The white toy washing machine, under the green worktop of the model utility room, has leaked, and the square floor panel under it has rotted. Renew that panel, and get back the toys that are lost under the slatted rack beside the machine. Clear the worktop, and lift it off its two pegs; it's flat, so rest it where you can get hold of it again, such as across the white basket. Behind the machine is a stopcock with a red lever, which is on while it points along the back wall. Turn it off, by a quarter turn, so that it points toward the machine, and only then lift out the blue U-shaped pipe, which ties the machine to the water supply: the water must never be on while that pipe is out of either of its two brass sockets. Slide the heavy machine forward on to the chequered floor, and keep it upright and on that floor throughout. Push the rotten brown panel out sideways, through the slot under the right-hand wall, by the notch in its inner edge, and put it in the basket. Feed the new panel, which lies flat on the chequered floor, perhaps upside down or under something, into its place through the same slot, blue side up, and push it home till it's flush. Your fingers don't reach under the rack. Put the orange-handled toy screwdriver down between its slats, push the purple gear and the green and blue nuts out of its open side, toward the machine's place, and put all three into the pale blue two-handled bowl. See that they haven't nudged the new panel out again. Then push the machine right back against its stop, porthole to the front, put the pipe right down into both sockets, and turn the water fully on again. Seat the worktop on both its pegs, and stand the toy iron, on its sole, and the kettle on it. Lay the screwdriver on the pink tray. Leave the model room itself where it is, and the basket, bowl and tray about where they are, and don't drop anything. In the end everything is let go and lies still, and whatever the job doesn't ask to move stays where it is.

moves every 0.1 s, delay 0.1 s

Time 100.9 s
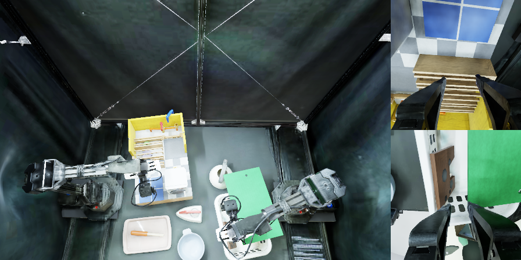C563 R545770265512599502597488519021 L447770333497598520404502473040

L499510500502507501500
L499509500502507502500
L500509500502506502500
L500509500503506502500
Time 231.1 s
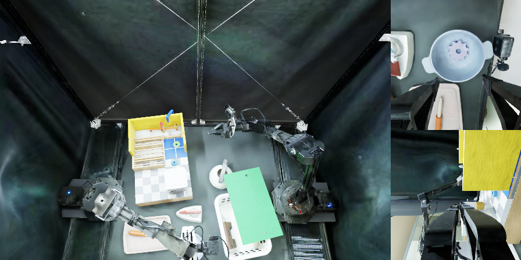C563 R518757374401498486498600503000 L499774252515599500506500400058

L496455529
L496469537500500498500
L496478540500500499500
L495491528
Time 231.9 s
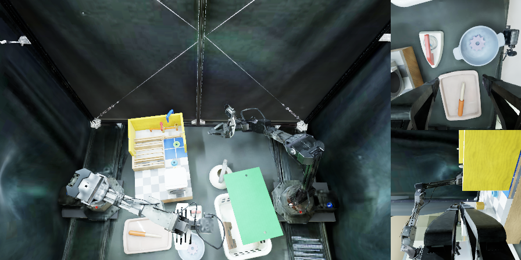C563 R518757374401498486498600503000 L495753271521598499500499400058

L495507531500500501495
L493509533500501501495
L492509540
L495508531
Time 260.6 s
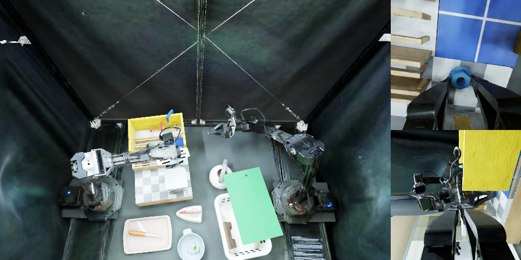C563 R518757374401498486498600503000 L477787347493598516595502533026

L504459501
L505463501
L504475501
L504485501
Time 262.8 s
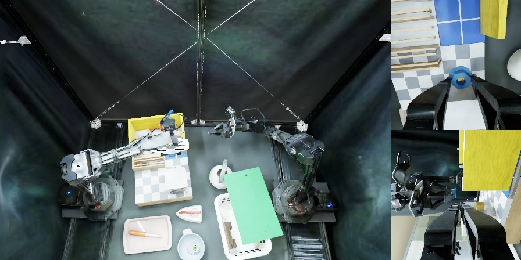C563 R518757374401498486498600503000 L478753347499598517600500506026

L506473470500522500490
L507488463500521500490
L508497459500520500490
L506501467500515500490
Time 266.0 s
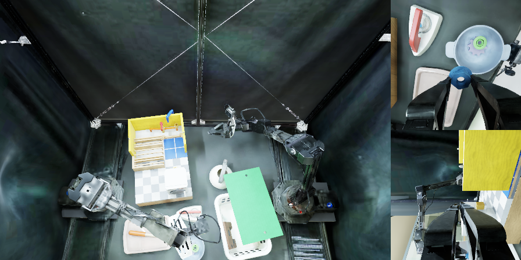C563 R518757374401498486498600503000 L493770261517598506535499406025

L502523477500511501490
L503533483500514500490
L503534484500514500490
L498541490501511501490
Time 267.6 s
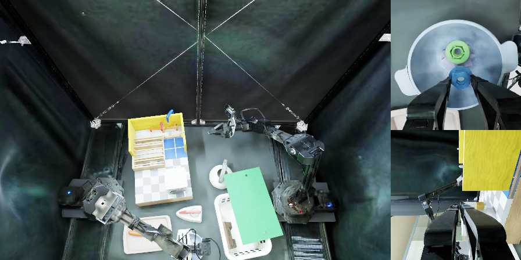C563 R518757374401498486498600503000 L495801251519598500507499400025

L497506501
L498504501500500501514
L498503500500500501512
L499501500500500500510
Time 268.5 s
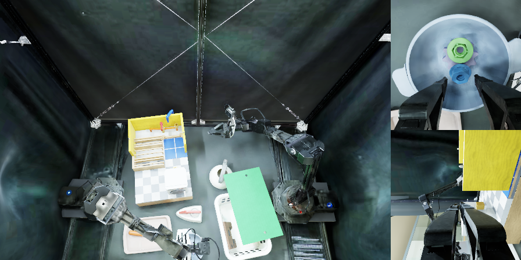C563 R518757374401498486498600503000 L494804251518598501507500400036

L501463499
L504448497
L505447496498500497500
L505453497498500497500
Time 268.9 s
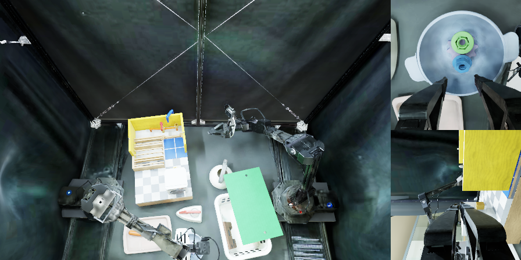C563 R518757374401498486498600503000 L493795252515599503508501400036

L504468497499501497500
L504478497498501497500
L504485497499501497500
L505487497499501497500
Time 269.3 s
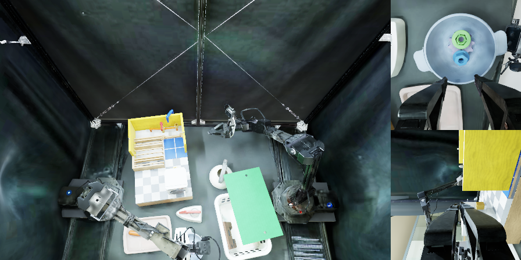C563 R518757374401498486498600503000 L493788252515599503509501400036

L505487497498501497500
L505487498498501497500
L504490499
L502494499
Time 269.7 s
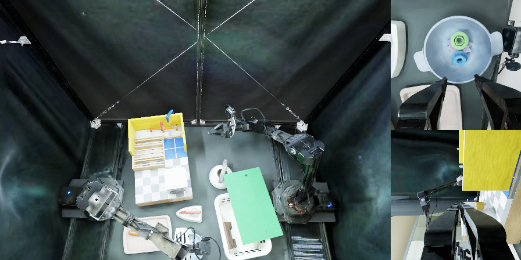C563 R518757374401498486498600503000 L493786251517599502508500400036

L502496499
hold
hold
hold
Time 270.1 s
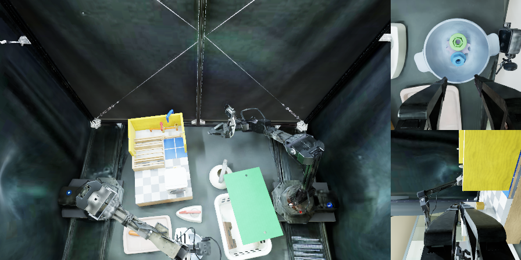C563 R518757374401498486498600503000 L494785251518598501507499400036

hold
L498497510502492499500
L497493519503485498500
L494492527504480498500
L493494531505478499500
L493495534505478499500
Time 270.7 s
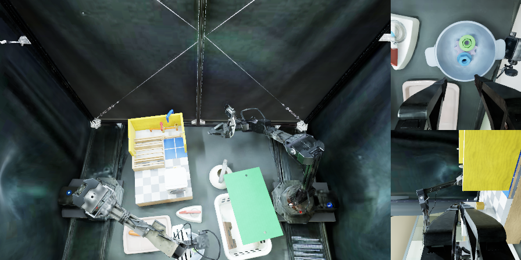C563 R518757374401498486498600503000 L493781256521598506525501403036

L492496534505478499500
L491497534505478499500
L492495534505478499500
L492496534505478499496
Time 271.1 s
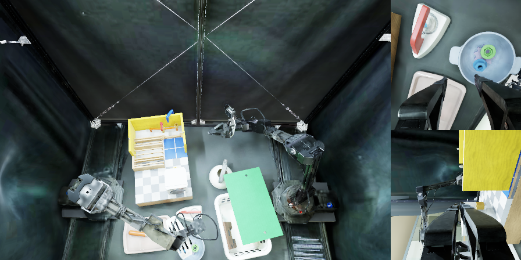C563 R518757374401498486498600503000 L492777266521597515550503413036

L492497534506477499500
L491497533506477499500
L491497533506478499500
L491496534506478500500
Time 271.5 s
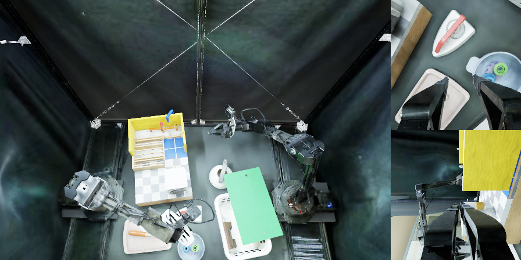C563 R518757374401498486498600503000 L490773276519595525572504430033

L491497535506478500500
L491497534505477500500
L491496533506477499500
L491497534506477500495
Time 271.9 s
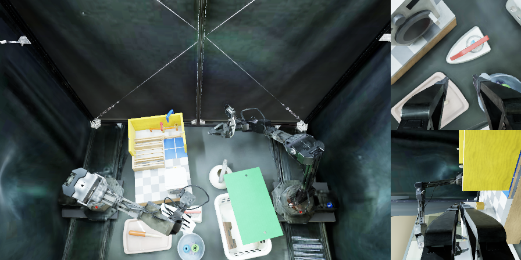C563 R518757374401498486498600503000 L488770286514593533588503452033

L492495533506478499495
L492495533505478499500
L493495530505479499500
L495498522504485500500
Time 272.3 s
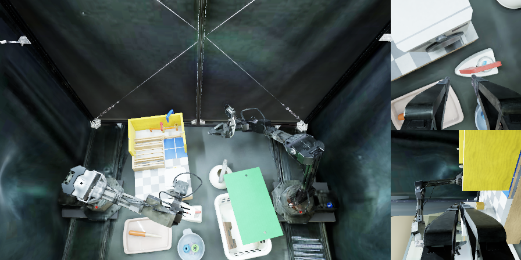C563 R518757374401498486498600503000 L486767296507591540597503477028

L497501519504485500500
L497504516504484499500
L497506515504485500500
L498510511503488501500
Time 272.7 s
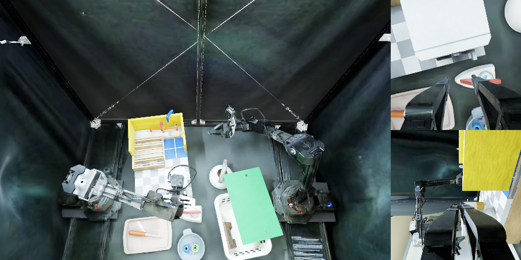C563 R518757374401498486498600503000 L485765301502590543600500496028

L498514508503490501500
L499517505503491502500
L499518505503491502500
L498519506503491503500
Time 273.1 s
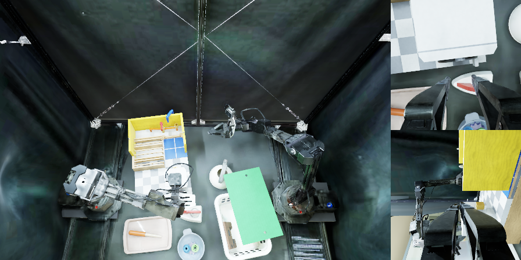C563 R518757374401498486498600503000 L485766303499590544600498507028

L498517505503493503500
L497514505503496503500
L497512504503498503500
L497511504502499503500
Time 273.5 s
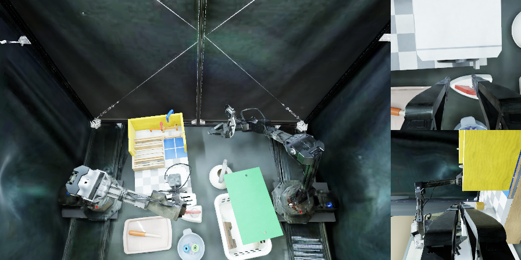C563 R518757374401498486498600503000 L485768303497589545599497513028

L496511504502499504500
L496511504502499504500
L496511504502498504500
L497510503502499503500
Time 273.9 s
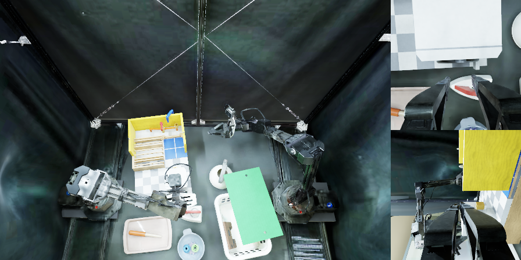C563 R518757374401498486498600503000 L485769303496589545599497514028

L497506503502499502500
L498504502
hold
hold
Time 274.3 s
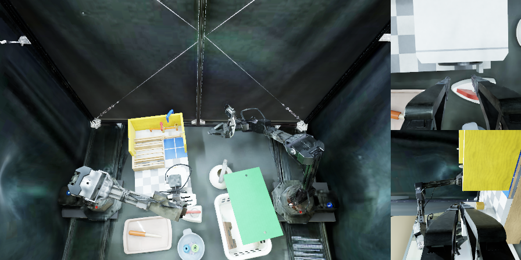C563 R518757374401498486498600503000 L484771304494588547599499514028

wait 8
L500510500
L500521501
L499519509
L498512515
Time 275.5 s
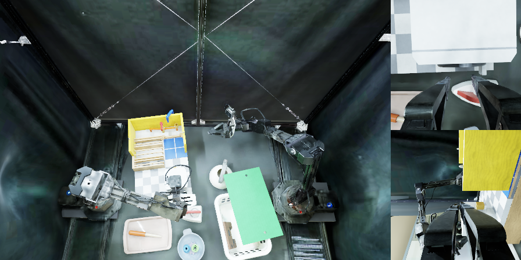C563 R518757374401498486498600503000 L484775305494588547599500515028

L499505518500499500500
L500500516500498500500
L500498517
L499497521501497500500
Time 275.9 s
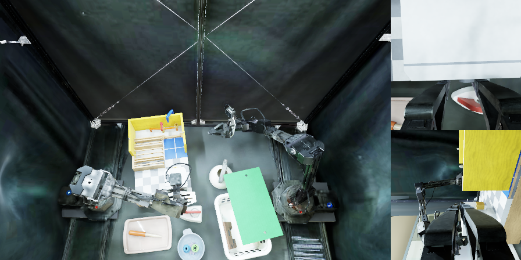C563 R518757374401498486498600503000 L484778308493588547599500515028

L498497532502497500500
L496496540502497500500
L495495546501497499500
L495495549501497499500
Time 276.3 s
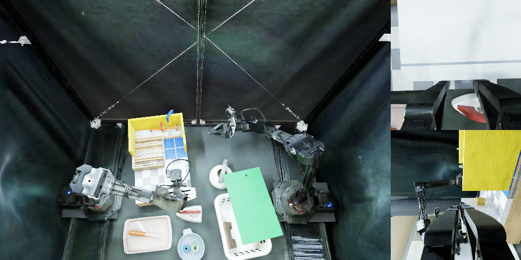C563 R518757374401498486498600503000 L483779314492588547599501515028

L495495550
L493495548
L493494547
L493494547
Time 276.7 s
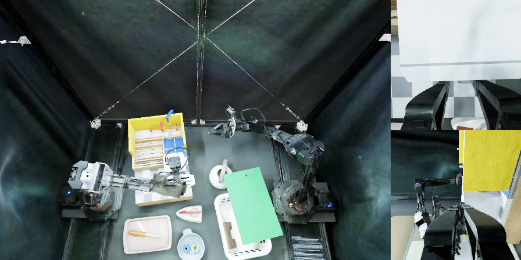C563 R518757374401498486498600503000 L482779327491588546599501517028

L492495547
L492494548
L491494549
L490494551502498499500
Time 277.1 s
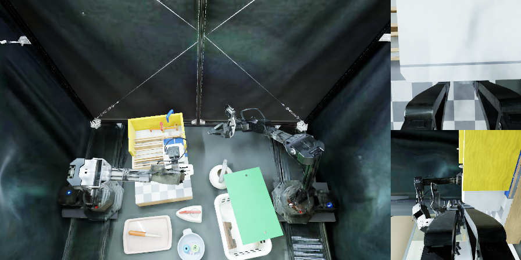C563 R518757374401498486498600503000 L480779338492589546599501516028

L489494552502498499500
L489493551502498499500
L490493546503498499500
L491493541503498499500
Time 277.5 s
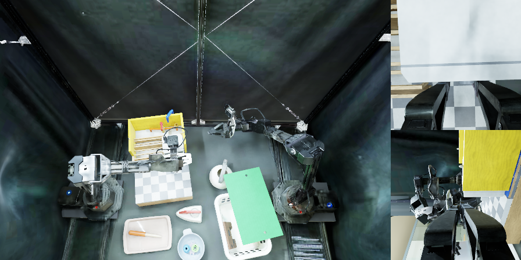C563 R518757374401498486498600503000 L478779351492589546599501515028

L490493536503497499500
L490493534503496499500
L491493528503496499500
L491493527503496500500
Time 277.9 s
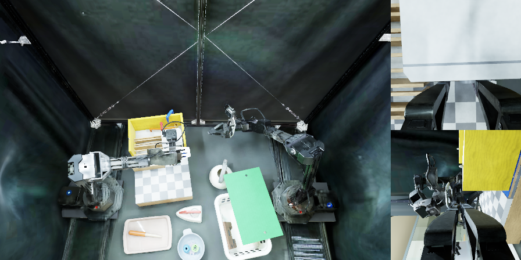C563 R518757374401498486498600503000 L477779357492588546599500516028

L489492530503495500500
L488492532504495500500
L489492532504495500500
L487492534504494500500
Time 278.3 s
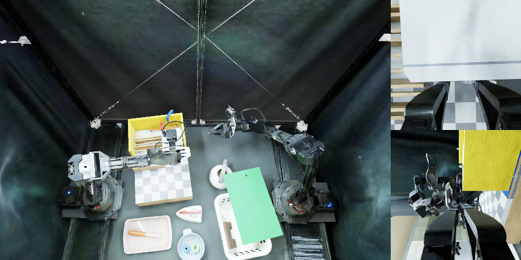C563 R518757374401498486498600503000 L477779357492589546599500516028

L486491537505494500500
L484491539505493500500
L483492542505492500500
L484490541505493500500
L484491540505493500500
L484491540505493500500
L484491541505492500500
L483492541505492500500
L483491541505492500500
L484492541505493500500
L484491541505492500500
L483491541505492500500
L484491540505493500500
L484491541505493500500
L488492529504494500500
L493493516503496500500
L499490503502499499500
L503487491501501499500
L506486484
L509464487500502497500
L509445491500502497500
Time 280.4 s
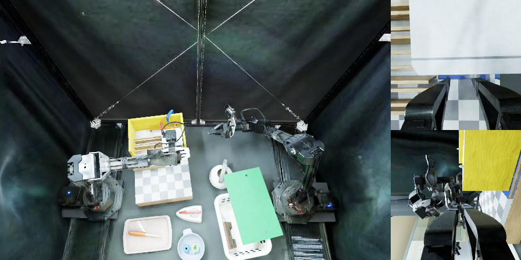C563 R518757374401498486498600503000 L476777355490588546599503517028

L506432503500504497500
L504430510499507497500
L501445523497511497500
L498461533495514497500
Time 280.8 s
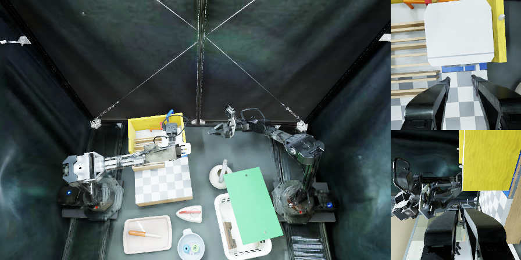C563 R518757374401498486498600503000 L477758356493589545600504509028

L499475528496511497500
L500481530496513496500
L501485532495517496500
L502488525497512496500
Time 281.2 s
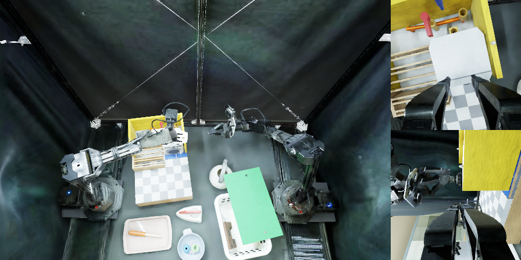C563 R518757374401498486498600503000 L475752366499592540599505491028

L500490529497512497500
L502492532496517498500
L503493525497512497500
L500493530497511497500
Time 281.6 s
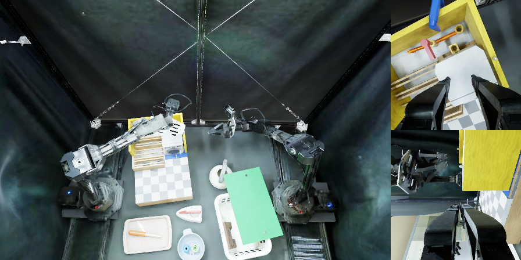C563 R518757374401498486498600503000 L474751376505594534597504474028

L503493532496517498500
L504493525497512497500
L501494528498509497500
L502495526498510497500
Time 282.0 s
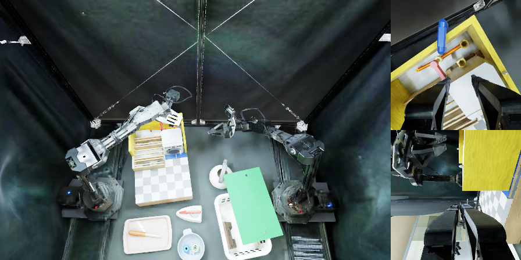C563 R518757374401498486498600503000 L472751386509596528592503460028

L502495527498510498500
L501495525498507497500
L502495520500505497500
L503497516501503497500
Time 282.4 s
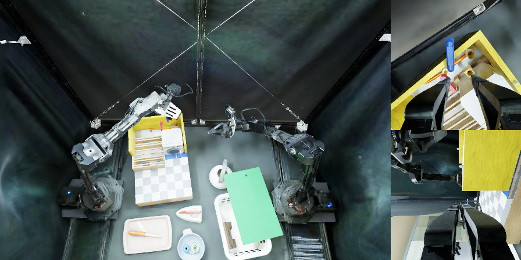C563 R518757374401498486498600503000 L471752394512597523587501451028

L504497513501502497500
L505496511501502497500
L503495511502501497500
L504494510502501497500
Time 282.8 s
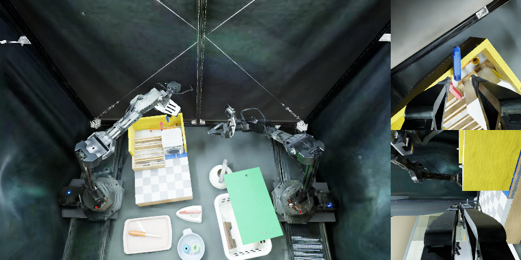C563 R518757374401498486498600503000 L471753398512597522586501450028

L504494510502501497500
L504494509502502497500
L504493507502501497500
L505491505502501497500
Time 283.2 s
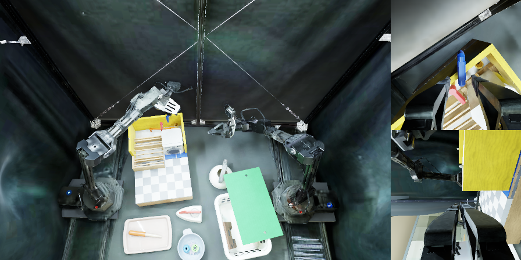C563 R518757374401498486498600503000 L471754400512597522586501450028

L505491503502501497500
L506492502502501497500
L505491502502501497500
L505491502502501497500
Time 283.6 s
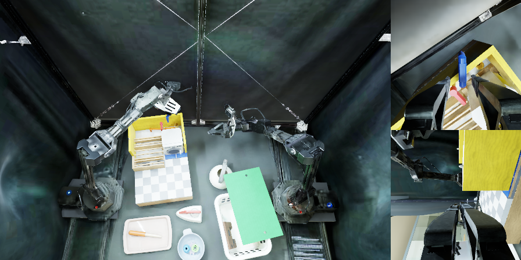C563 R518757374401498486498600503000 L471754401512597522586501450028

L504493502502501498500
L502495501
L502497500
L501498500
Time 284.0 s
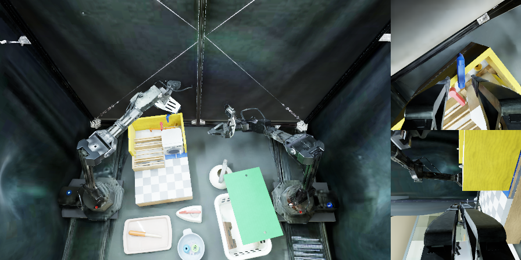C563 R518757374401498486498600503000 L472753401514596523586500449028

L500498500
hold
hold
hold
L500498499
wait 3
L500506499
L501514497
L500520497
L499522497
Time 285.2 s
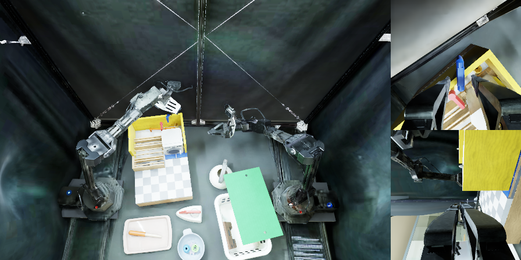C563 R518757374401498486498600503000 L472755402515596524586500449028

L499516496
L499509497
L499504497
L499503497
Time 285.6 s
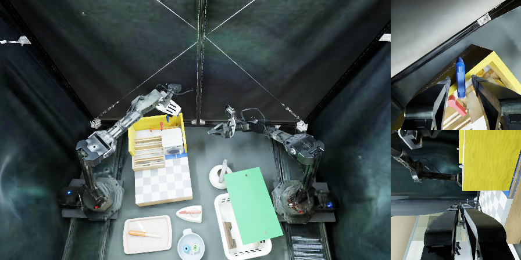C563 R518757374401498486498600503000 L472759402515596524586499448028

L499502497
L499502497
L498502497
L499501498
L500501499500500500472
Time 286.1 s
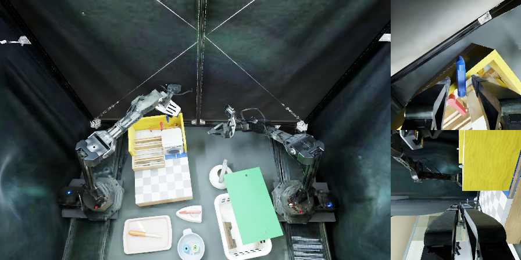C563 R518757374401498486498600503000 L472760401514596524586500449028

L501500500500500500472
L500500500500500500486
L500500499500500500489
L500501500500500500489
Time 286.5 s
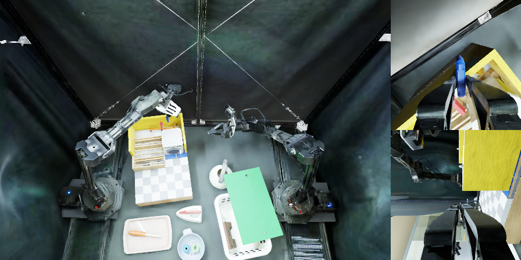C563 R518757374401498486498600503000 L472760401514596524586500449012

L500501500500500500489
L500492500
L500484501
L501475501
L502470501
L502469501
